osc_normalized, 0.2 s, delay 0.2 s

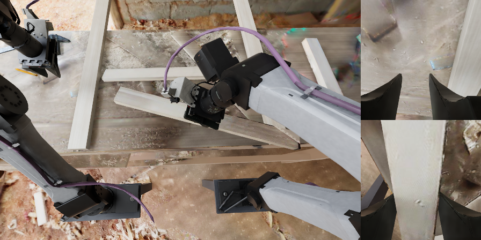R 229 -90 96, 10 30 -95, 96 -29 1, 52. L 416 430 82, 20 9 -97, 0 -100 -9, 38. Camera 59 5 566, 33 -3 -94, -4 -100 2

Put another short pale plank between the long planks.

[-0.070, 0.136, 0.003, 0.000, 0.002, 0.104, 0.72, 0.000, 0.000, 0.000, 0.000, 0.000, 0.000, 0.12]
